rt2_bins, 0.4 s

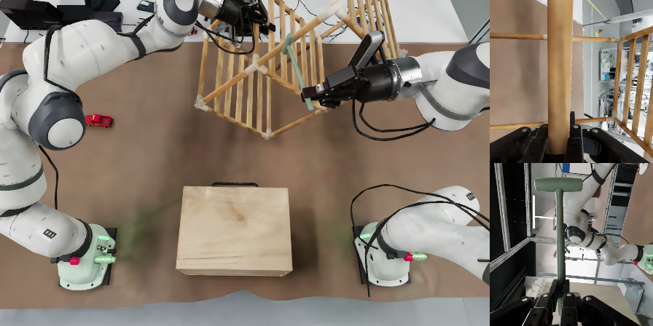R 190 -156 640, -20 98 1, 11 3 -99, 12. L 552 -108 482, -2 -87 -49, -2 -49 87, 18. Camera -205 -8 1160, 42 -2 -91, -2 -100 2

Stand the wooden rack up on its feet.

0 128 128 128 128 128 128 255 128 128 127 128 128 128 254
